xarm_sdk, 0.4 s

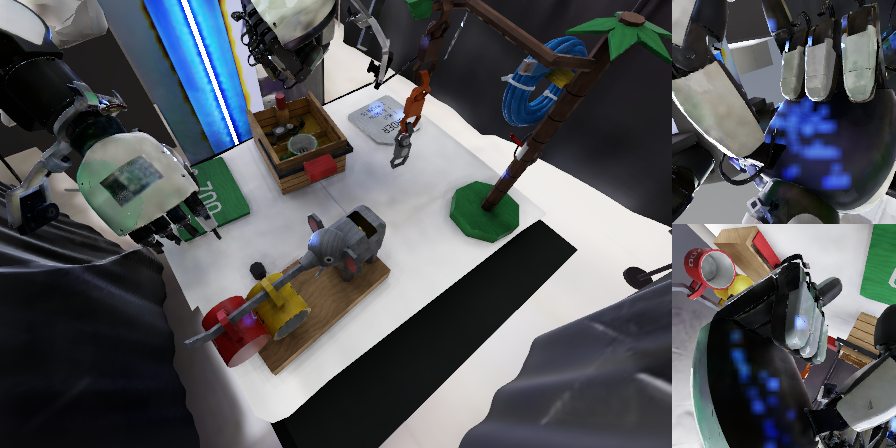R 362 -185 47, -14 45 -88, -99 1 17, 42, tips 13 105 79, 15 37 83, 15 73 13, 34 72 4, 50 73 -9. L 269 32 129, -74 2 -67, -7 -100 5, 34, tips 35 -105 68, 35 -44 70, 19 -73 9, 32 -72 -5, 47 -70 -19. Camera 668 -182 402, -41 33 -85, 60 80 2
right.set_servo_cartesian([362.5, -184.9, 47.2, 169.4, 26.0, -95.4])
right.set_gripper_position(360)
right.move_thumb(13.1, 105.0, 78.7)
right.move_index(15.4, 37.3, 83.1)
right.move_middle(14.9, 73.2, 12.6)
right.move_ring(34.2, 71.8, 3.7)
right.move_little(50.2, 73.3, -8.9)
left.set_servo_cartesian([269.3, 32.4, 129.3, 175.9, 47.7, -7.3])
left.set_gripper_position(304)
left.move_thumb(35.3, -104.8, 67.7)
left.move_index(34.5, -43.9, 70.0)
left.move_middle(18.7, -72.6, 9.3)
left.move_ring(31.6, -71.6, -4.7)
left.move_little(46.7, -70.3, -18.6)

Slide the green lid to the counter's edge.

right.set_servo_cartesian([353.2, -191.7, 41.2, 168.3, 26.6, -100.4])
right.set_gripper_position(415)
right.move_thumb(13.1, 104.7, 78.6)
right.move_index(15.4, 37.7, 83.0)
right.move_little(50.2, 73.3, -9.0)
left.set_gripper_position(275)
left.move_thumb(35.3, -105.2, 67.8)
left.move_index(34.5, -43.5, 70.2)
